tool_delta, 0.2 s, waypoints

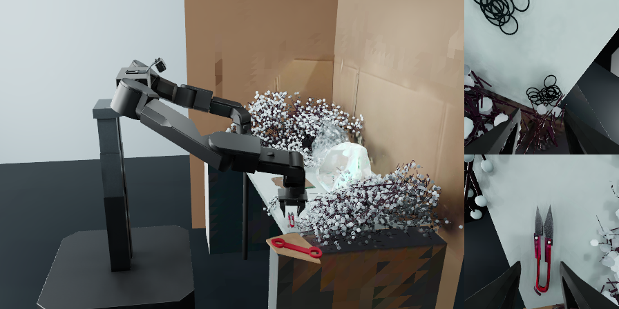R 212 759 1451, 1 98 17, 100 0 -5, 43. L 48 759 2164, -2 100 5, -78 1 -63, 48. Camera 787, 0 34 94, 100 0 0

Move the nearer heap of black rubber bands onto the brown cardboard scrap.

R500500500500500500499 L511505503499501501501
